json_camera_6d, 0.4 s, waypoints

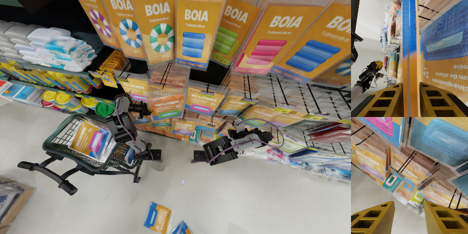R 398 83 763, -12 -32 94, 93 -38 -1, 35. L -167 -49 802, 86 10 51, -22 -83 52, 16. Camera 1731, -1 -43 -90
{"right": {"position": [0.398, 0.083, 0.763], "rotation": [-0.357, -0.867, -0.346, 0.926, -0.377, -0.010], "gripper": 0.035}, "left": {"position": [-0.167, -0.049, 0.802], "rotation": [-0.471, 0.552, 0.688, -0.216, -0.828, 0.517], "gripper": 0.016}}

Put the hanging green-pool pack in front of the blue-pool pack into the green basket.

{"right": {"position": [0.398, 0.084, 0.763], "rotation": [-0.357, -0.867, -0.346, 0.926, -0.377, -0.010], "gripper": 0.036}, "left": {"position": [-0.166, -0.053, 0.795], "rotation": [-0.434, 0.560, 0.706, -0.235, -0.827, 0.511], "gripper": 0.000}}
